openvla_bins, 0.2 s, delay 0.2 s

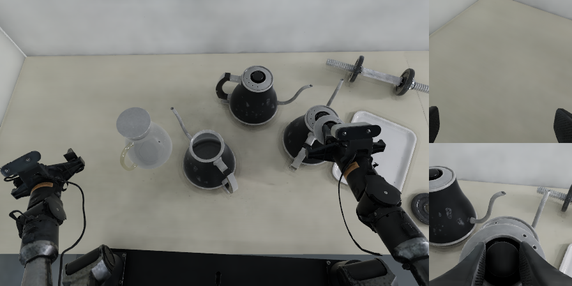R 280 -31 692, -5 -62 78, 100 -10 -2, 29. L -413 51 744, -37 -43 82, 88 -45 16, 98. Camera 869, -3 -40 -92

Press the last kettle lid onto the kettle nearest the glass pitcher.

105 130 127 123 126 123 35 128 128 128 128 128 128 253
